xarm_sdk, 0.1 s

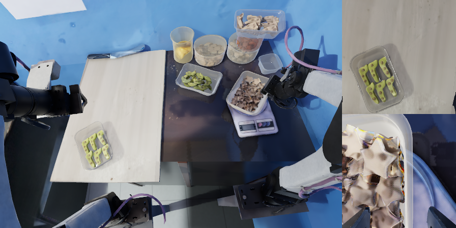R 345 -349 73, 44 6 -90, -59 -73 -34, 44. L 273 297 319, 48 1 -88, 0 -100 -1, 90. Camera -2 1 703, 46 5 -89, -11 -99 -11
right.set_servo_cartesian([345.1, -349.1, 72.7, -159.5, -16.4, -45.1])
right.set_gripper_position(418)
left.set_servo_cartesian([273.3, 296.5, 318.5, -179.2, -28.5, -0.6])
left.set_gripper_position(850)

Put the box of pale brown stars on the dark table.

right.set_servo_cartesian([339.9, -344.9, 54.4, -160.8, -15.1, -45.8])
right.set_gripper_position(427)
left.set_servo_cartesian([273.3, 296.6, 318.6, -179.2, -28.5, -0.6])
